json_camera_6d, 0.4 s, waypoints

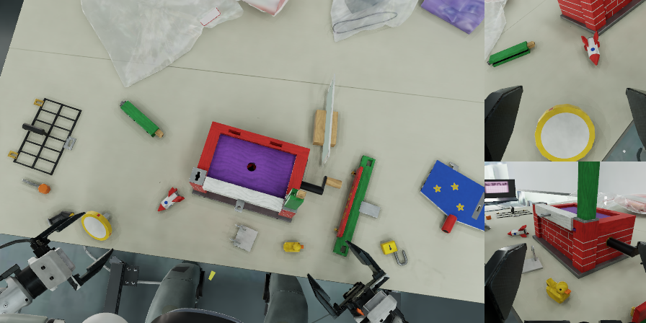R 152 172 720, -64 -77 6, 77 -63 14, 82. L -258 128 736, 66 -55 52, 58 81 12, 76. Camera 837, 0 -24 -97
{"right": {"position": [0.152, 0.172, 0.720], "rotation": [0.067, -0.133, -0.989, 0.769, -0.625, 0.136], "gripper": 0.082}, "left": {"position": [-0.258, 0.128, 0.736], "rotation": [0.487, -0.217, -0.846, 0.575, 0.809, 0.123], "gripper": 0.076}}

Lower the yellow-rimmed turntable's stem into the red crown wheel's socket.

{"right": {"position": [0.152, 0.171, 0.720], "rotation": [0.066, -0.134, -0.989, 0.771, -0.622, 0.135], "gripper": 0.083}, "left": {"position": [-0.282, 0.137, 0.750], "rotation": [0.500, -0.301, -0.812, 0.645, 0.755, 0.118], "gripper": 0.076}}
